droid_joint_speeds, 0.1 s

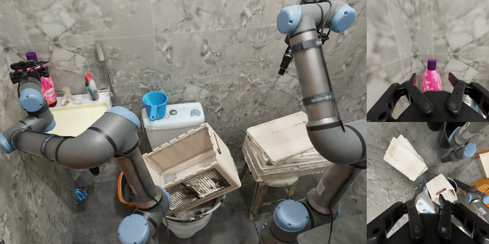R joints -78 -91 -44 -131 94 136, 418 -335 1220, 6 8 -100, -82 58 0, 60. L joints -33 -105 -90 10 53 4, 632 738 1170, 94 34 -6, 33 -94 -4, 88. Camera -443 165 1761, 73 -8 -67, -11 -99 0

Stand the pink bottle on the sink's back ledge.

[0.00, 0.00, 0.00, 0.00, 0.00, 0.00, 0.31, 0.11, 0.18, -0.19, 0.00, -0.11, 0.01, 0.00]
